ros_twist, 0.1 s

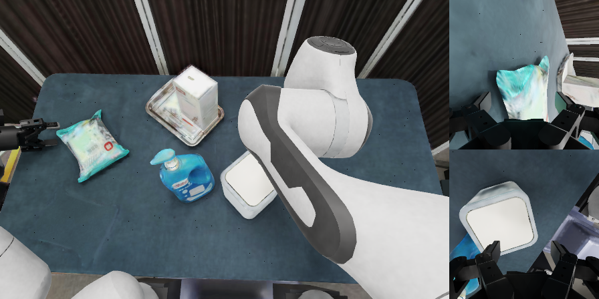R 330 -98 266, -28 13 -95, -86 -48 18, 67. L 511 586 49, 40 -73 -56, 28 -48 83, 85. Camera 121 -3 892, 39 2 -92, 4 -100 -1

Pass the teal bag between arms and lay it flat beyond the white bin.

right_twist: {linear: {x: 0.047, y: 0.000, z: 0.020}, angular: {x: 0.12, y: 0.52, z: -0.45}}
right_gripper: {position: 0.085}
left_twist: {linear: {x: 0.026, y: -0.045, z: 0.002}, angular: {x: 0.00, y: 0.00, z: 0.00}}
left_gripper: {position: 0.085}
